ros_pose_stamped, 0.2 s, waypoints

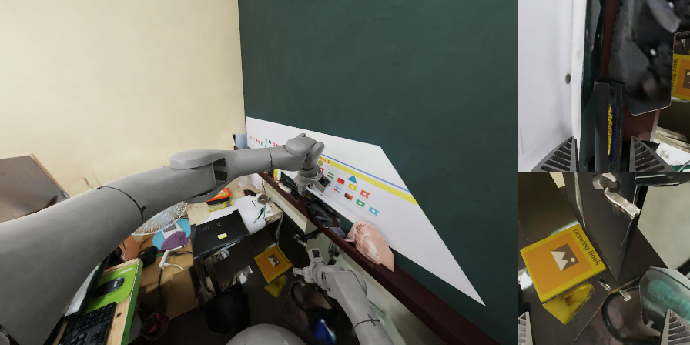R 450 -223 -24, 51 1 -86, 2 -100 0, 119. L 637 -220 357, 45 -24 -86, -49 74 -46, 48. Base. Camera 51 23 820, 86 -1 -51, -2 -100 -1
right_pose: {position: {x: 0.4504, y: -0.2233, z: -0.0241}, orientation: {x: -0.965, y: -0.008, z: -0.262, w: 0.004}}
right_gripper: {position: 0.1190}
left_pose: {position: {x: 0.6372, y: -0.2200, z: 0.3571}, orientation: {x: -0.307, y: 0.914, z: -0.193, w: 0.181}}
left_gripper: {position: 0.0483}
base: {forward: 0.0000, left: 0.0000, turn_left: 0.000}

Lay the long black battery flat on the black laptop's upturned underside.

right_pose: {position: {x: 0.4503, y: -0.2234, z: -0.0243}, orientation: {x: -0.965, y: -0.008, z: -0.262, w: 0.004}}
right_gripper: {position: 0.1189}
left_pose: {position: {x: 0.6360, y: -0.2206, z: 0.3569}, orientation: {x: -0.307, y: 0.914, z: -0.193, w: 0.180}}
left_gripper: {position: 0.0476}
base: {forward: 0.0000, left: -0.0001, turn_left: 0.000}
